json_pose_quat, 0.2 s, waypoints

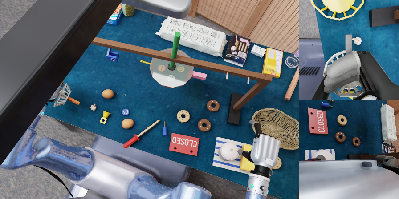R 305 -392 225, 40 50 -77, 88 2 47, 99, tips -22 47 137, -29 165 135, -29 83 76, -47 87 73, -63 88 64. L 237 391 112, 5 1 -100, 100 -1 5, 13, tips 32 90 131, 37 123 129, 36 85 76, 53 87 71, 70 91 66. Camera 21 -129 1083, 32 13 -94, 36 -93 0
{"right": {"position": [0.305, -0.392, 0.225], "rotation": [0.012, -0.613, -0.712, -0.342], "gripper": 0.099, "thumb": [-0.022, 0.047, 0.137], "index": [-0.029, 0.165, 0.135], "middle": [-0.029, 0.083, 0.076], "ring": [-0.047, 0.087, 0.073], "little": [-0.063, 0.088, 0.064]}, "left": {"position": [0.237, 0.391, 0.112], "rotation": [0.011, 0.711, 0.702, 0.021], "gripper": 0.013, "thumb": [0.032, 0.090, 0.131], "index": [0.037, 0.123, 0.129], "middle": [0.036, 0.085, 0.076], "ring": [0.053, 0.087, 0.071], "little": [0.070, 0.091, 0.066]}}

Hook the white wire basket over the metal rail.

{"left": {"position": [0.240, 0.389, 0.133], "rotation": [0.002, 0.749, 0.659, 0.072], "gripper": 0.000}}
